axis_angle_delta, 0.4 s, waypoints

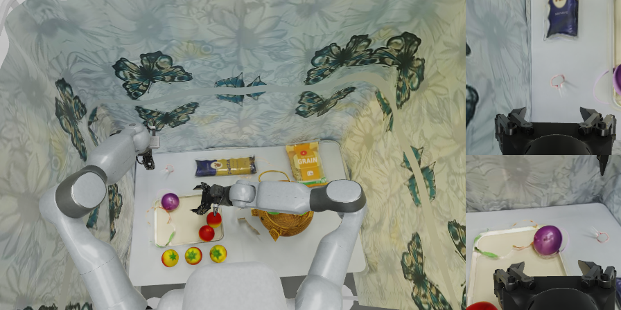R 444 130 124, 16 69 -70, 98 -16 7, 89. L 620 280 203, 21 0 -98, -98 -1 -21, 89. Camera 76 -46 1386, 41 -1 -91, -6 -100 -2

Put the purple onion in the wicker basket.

right position: 2.0 9.2 -6.9; rotation: 0.68 0.31 -0.66 8.2; gripper: 8.9
left position: 0.0 0.0 0.0; rotation: -0.25 -0.56 -0.79 0.1; gripper: 8.9
